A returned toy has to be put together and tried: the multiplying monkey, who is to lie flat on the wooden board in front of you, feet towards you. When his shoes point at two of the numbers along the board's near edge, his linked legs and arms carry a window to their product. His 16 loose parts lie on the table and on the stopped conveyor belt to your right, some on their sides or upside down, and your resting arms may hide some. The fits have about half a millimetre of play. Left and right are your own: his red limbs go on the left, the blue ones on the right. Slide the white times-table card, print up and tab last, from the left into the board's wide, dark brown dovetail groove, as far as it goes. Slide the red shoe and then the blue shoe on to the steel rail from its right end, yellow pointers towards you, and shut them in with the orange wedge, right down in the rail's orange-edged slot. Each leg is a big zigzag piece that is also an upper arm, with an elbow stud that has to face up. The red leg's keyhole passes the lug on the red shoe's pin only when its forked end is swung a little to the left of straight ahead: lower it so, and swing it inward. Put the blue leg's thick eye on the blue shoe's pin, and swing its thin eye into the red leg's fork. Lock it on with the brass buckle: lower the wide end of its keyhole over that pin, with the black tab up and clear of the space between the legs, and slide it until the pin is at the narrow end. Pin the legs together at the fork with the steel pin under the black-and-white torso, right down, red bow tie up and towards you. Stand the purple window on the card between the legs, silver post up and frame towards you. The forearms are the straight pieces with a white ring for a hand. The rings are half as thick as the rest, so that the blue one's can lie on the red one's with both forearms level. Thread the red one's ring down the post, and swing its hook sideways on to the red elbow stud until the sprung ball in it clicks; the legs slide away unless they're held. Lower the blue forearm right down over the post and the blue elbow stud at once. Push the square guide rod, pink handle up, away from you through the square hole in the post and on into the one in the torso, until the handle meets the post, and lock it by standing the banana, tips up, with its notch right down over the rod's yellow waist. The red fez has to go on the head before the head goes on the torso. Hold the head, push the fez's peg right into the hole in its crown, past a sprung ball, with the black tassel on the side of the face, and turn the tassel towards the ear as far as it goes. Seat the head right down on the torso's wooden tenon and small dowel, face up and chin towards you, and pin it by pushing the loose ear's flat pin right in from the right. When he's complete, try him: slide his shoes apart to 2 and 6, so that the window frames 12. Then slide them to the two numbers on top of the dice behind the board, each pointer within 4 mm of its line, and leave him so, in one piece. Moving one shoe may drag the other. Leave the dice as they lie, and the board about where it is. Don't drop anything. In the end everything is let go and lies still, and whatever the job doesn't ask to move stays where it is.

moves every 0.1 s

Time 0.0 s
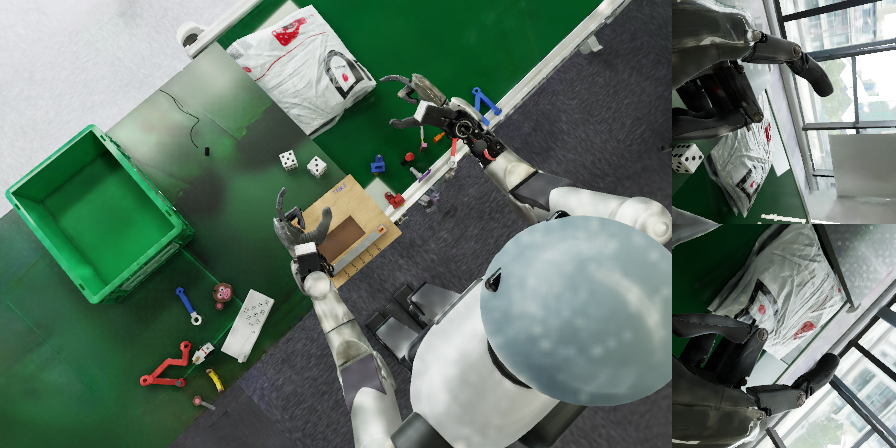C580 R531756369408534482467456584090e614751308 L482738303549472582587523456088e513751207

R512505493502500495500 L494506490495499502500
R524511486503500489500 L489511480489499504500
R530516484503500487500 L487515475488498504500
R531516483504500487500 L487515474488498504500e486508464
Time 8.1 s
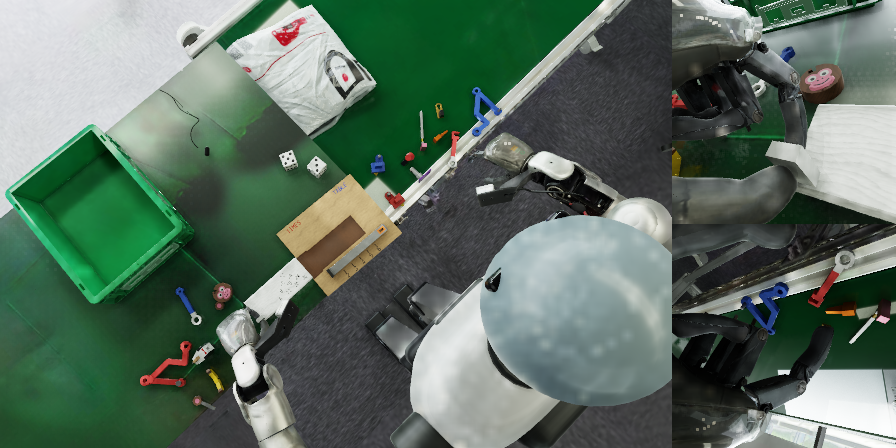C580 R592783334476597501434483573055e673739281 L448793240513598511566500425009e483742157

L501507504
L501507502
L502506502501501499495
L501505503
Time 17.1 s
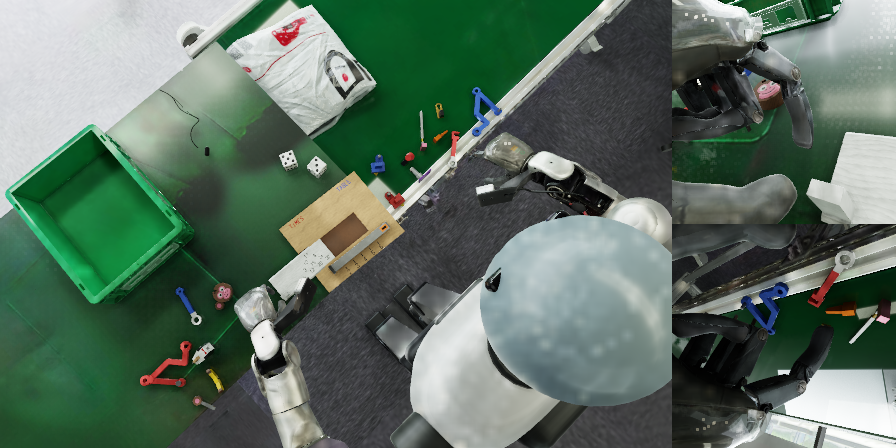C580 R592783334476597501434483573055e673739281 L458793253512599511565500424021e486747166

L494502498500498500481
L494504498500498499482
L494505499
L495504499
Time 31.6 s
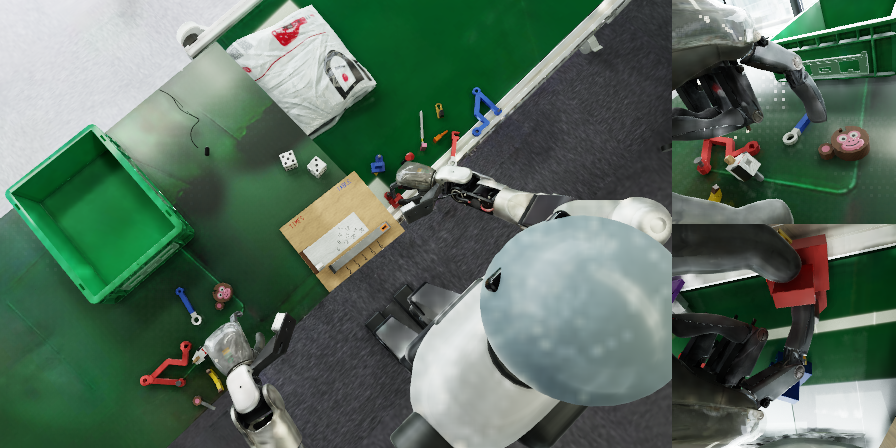C580 R542819324463588470418485556010e621756298 L446772236501597524566517427055e491743150

R500500501500500500494
R500500500500500500494
R500491500
R500482500
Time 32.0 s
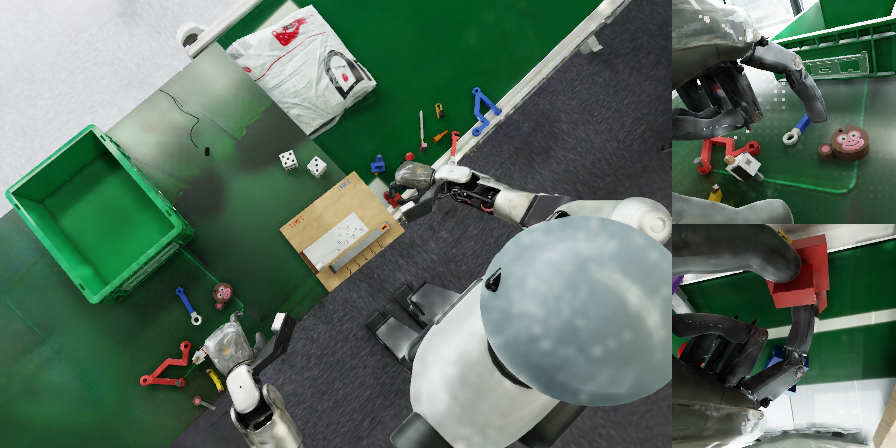C580 R541816324463588469418485556010e622756298 L446772236501597524566517427055e491743150

R503480501
R504481501e518499502
R504490501e512499504
R504499501
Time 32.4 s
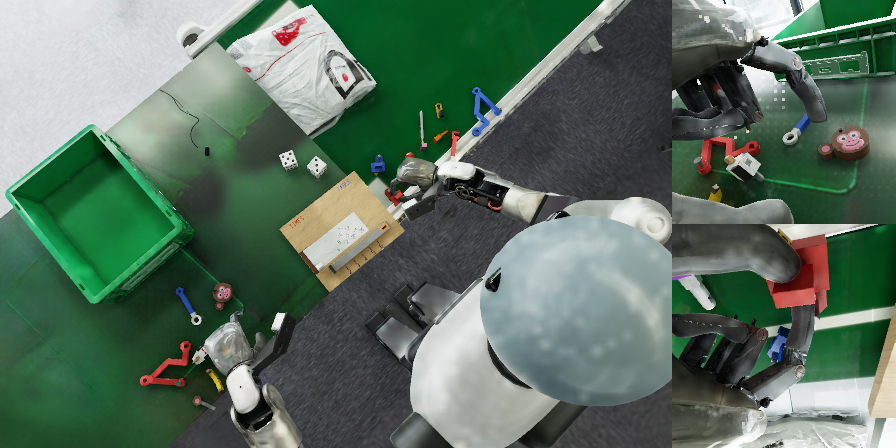C580 R541810324462588470418484556010e628756297 L446772236501597524566517427055e491743150

R502502500
R501501500
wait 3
R501477497
R500453493
R498448483500501502494
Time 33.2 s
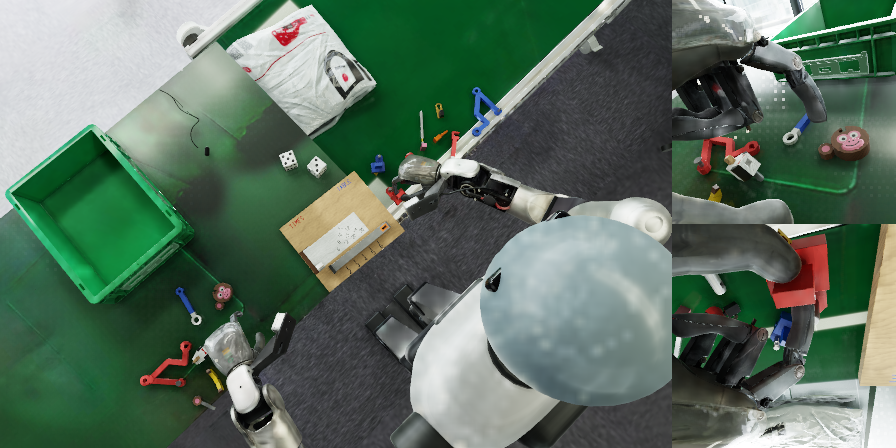C580 R541798322463588469419485556010e632756296 L445772236501597524566517427055e491743150

R498453472500502502494
R497477469499502501494
R497497473498502501494
R497505477
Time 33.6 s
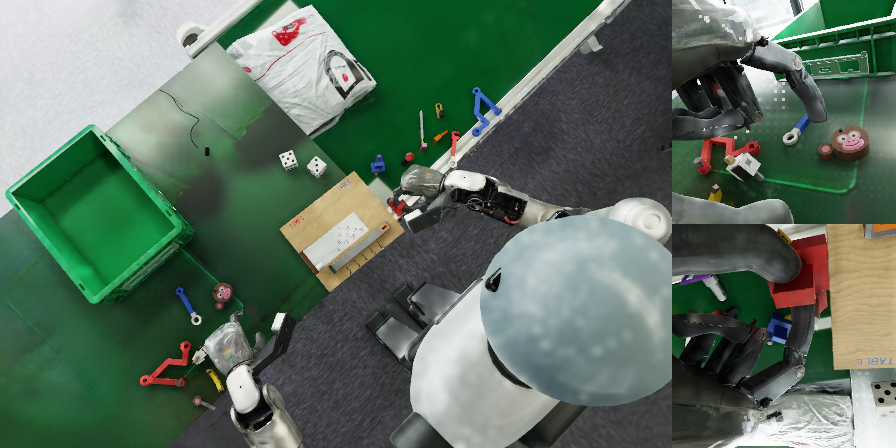C580 R540790311461587470420485559010e636756288 L445772236501597524566517427055e491743150

R497503482499501501494
R497502487
R498505493
R499507498
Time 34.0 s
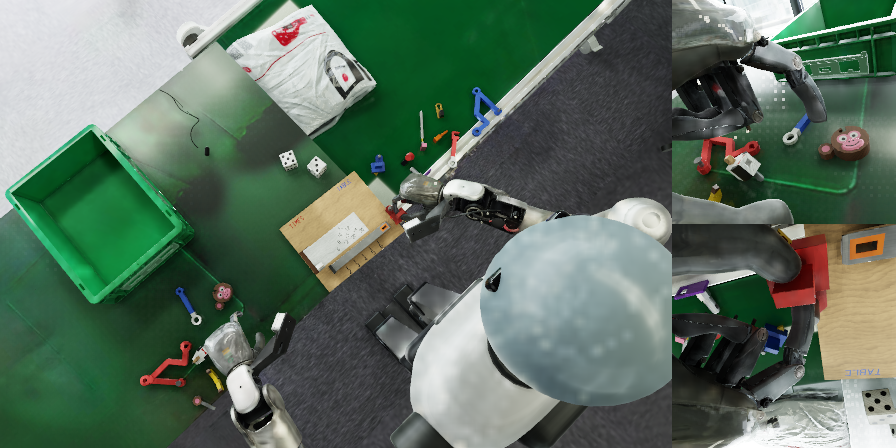C580 R539792307460587469421485560010e636757285 L445772236501597524566517427055e491743150

R499507499
R499505499
R498505500
R498505500
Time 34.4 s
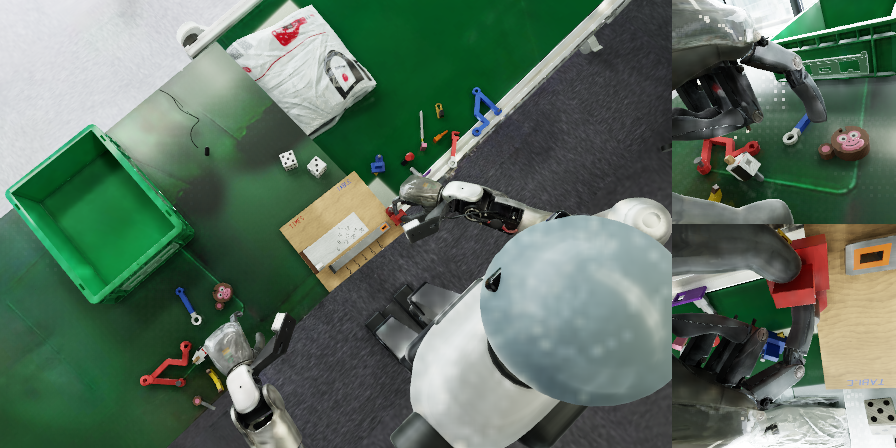C580 R540795307461587469421485560010e636757285 L445772236501597524566517427055e491743150

R498504500
R498502500
R498499500
R498498500
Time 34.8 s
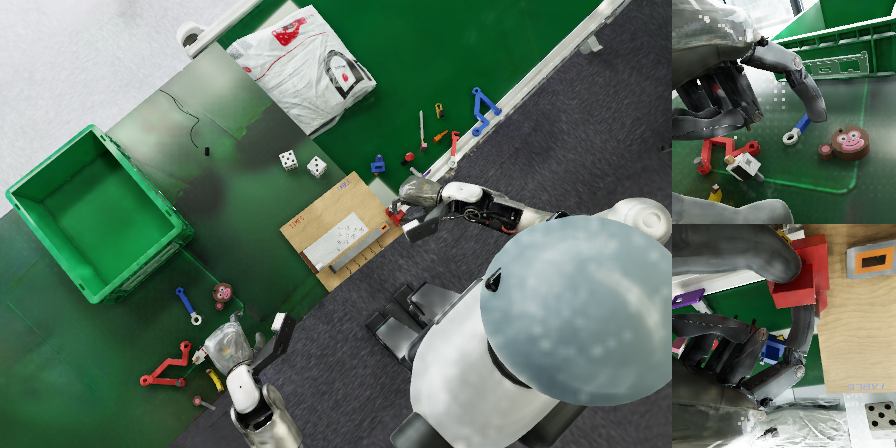C580 R540796307461587469421485560010e635757285 L445772236501597524566517427055e491743150

R498498500
R498498500
R498498500
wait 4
R497502500
R494504499500500501494
R496503500
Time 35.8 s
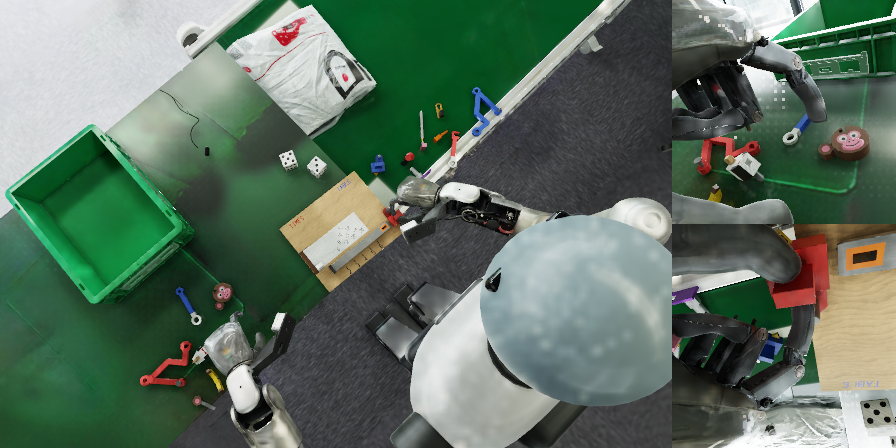C580 R538797307460586469421484559010e634757285 L445772236501597524566517427055e491743150

hold
R497501498
R495501496
R493500494
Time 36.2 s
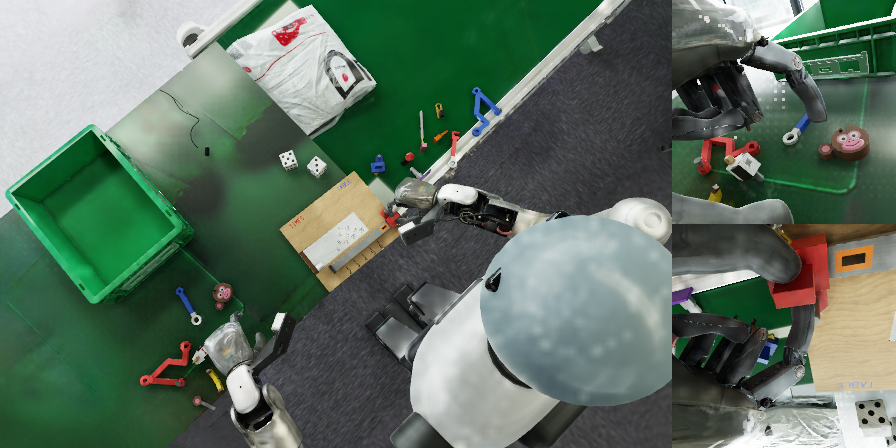C580 R536797305460586469421484559010e633757285 L445772236501597524566517427055e491743150

R493500495
R493500494
R493500494
R494500496
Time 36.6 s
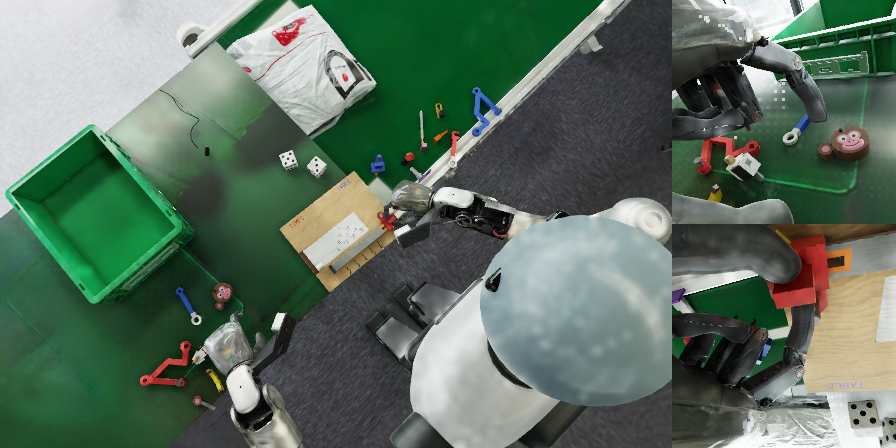C580 R534797304460586470421484559010e631757284 L445772236501597524566517427055e491743150

R495500496
R495500496
R495500496
R497500497
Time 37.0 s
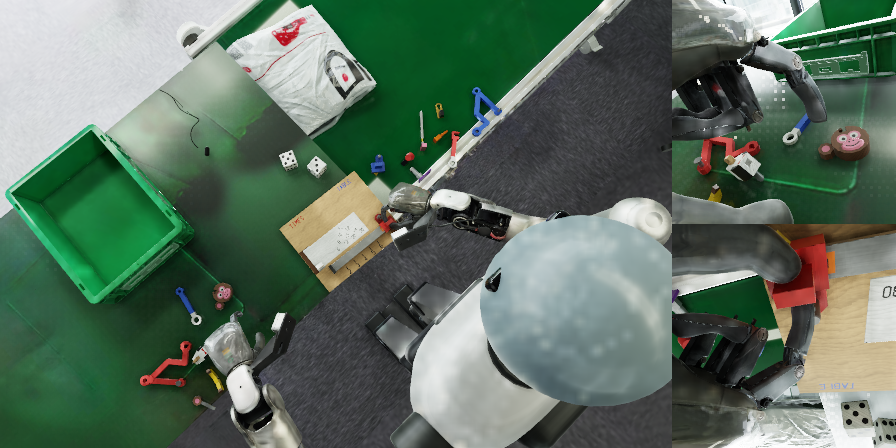C580 R532797302460586469421484559010e629757283 L445772236501597524566517427055e491743150

hold
hold
hold
R500499499500500500515
R500500500500500500515
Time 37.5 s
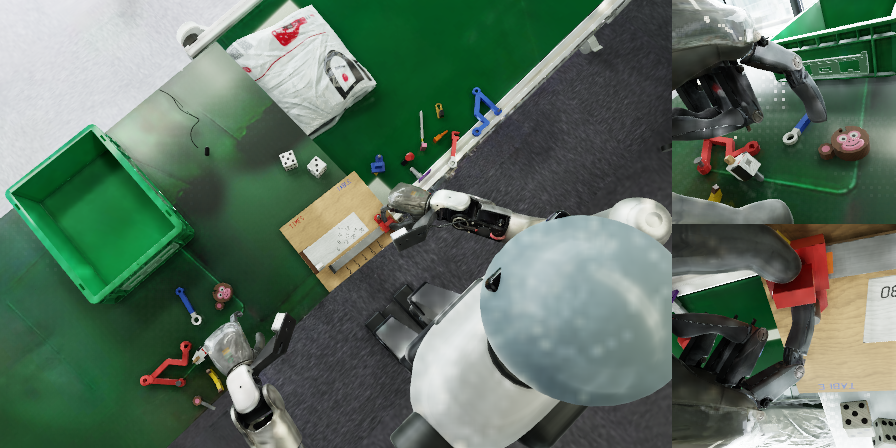C580 R532797302460586470421484559013e629758283 L445772236501597524566517427055e491743150

R500500500500500500507
hold
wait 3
R506500505
R512500509
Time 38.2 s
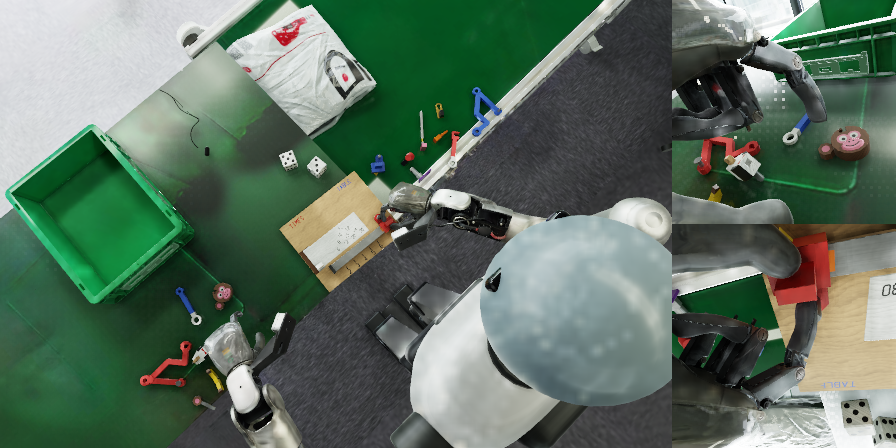C580 R533797303459586469421484560016e630757283 L445772236501597524566517427055e491743150

R513501512501500500496
R511502512
R504502511500500500484
R498502510500500500485
